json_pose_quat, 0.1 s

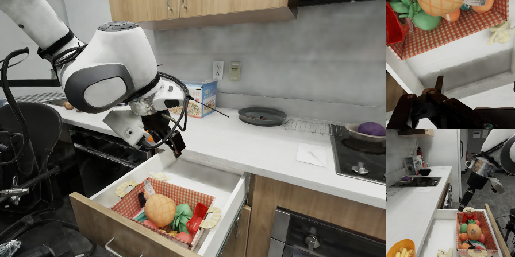R 482 93 285, 39 19 -90, -6 98 19, 89. Camera 173 -346 551, 64 68 -36, 73 -69 -1
{"arm": {"position": [0.482, 0.093, 0.285], "rotation": [0.202, -0.009, 0.974, 0.097], "gripper": 0.089}}

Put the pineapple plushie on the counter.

{"arm": {"position": [0.472, 0.087, 0.269], "rotation": [0.173, 0.092, 0.977, 0.079]}}
